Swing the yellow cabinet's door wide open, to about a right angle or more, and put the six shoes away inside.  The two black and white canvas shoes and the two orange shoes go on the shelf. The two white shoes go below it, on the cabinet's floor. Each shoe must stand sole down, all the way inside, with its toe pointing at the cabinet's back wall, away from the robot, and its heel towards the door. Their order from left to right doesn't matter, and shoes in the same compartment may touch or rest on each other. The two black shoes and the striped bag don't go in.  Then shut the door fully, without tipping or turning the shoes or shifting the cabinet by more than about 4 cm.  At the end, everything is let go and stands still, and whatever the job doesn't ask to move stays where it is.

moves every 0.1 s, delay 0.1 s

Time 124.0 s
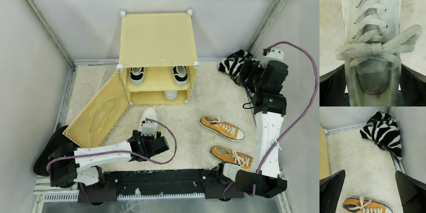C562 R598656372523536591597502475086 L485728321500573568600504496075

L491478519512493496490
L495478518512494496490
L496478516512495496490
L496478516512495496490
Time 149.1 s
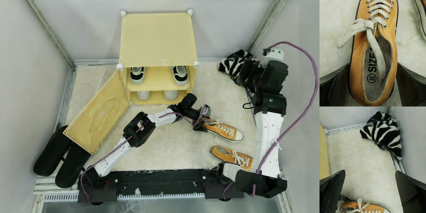C562 R598656372523536591597502475086 L574745348592524468469492405068

L505427490503478496490
L506428495505474496490
L503432501506470496490
L500436506506468496490
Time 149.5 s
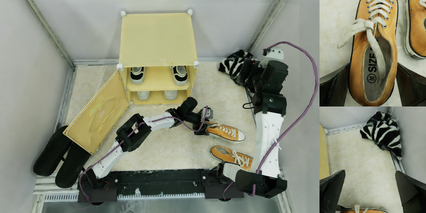C562 R598656372523536591597502475086 L571737341593529480483486402068

L494439509506466495490
L490438511507465494490
L485436511508465493490
L483431512509465492490
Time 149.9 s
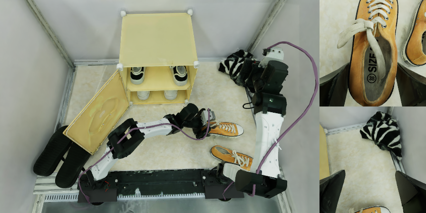C562 R598656372523536591597502475086 L567729338592538508513490401068

L479429512509465491490
L474431512509464490490
L467435511509464490490
L462440511509463491490
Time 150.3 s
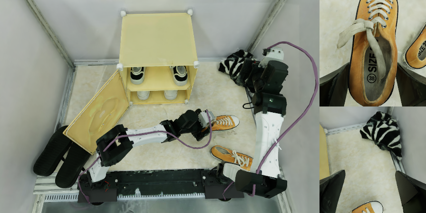C562 R598656372523536591597502475086 L562720338587538531535496406068

L458443510508463490490
L455444510509463490490
L464451511507470489490
L462453511508471489490
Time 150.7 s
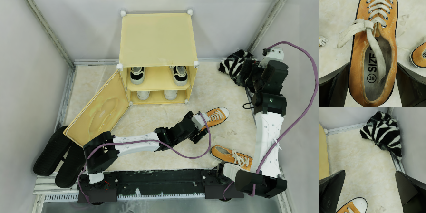C562 R598656372523536591597502475086 L551712337575536555559502419068

L458455510508470489490
L461461508507473490490
L457459505507472489490
L455458505508471487490
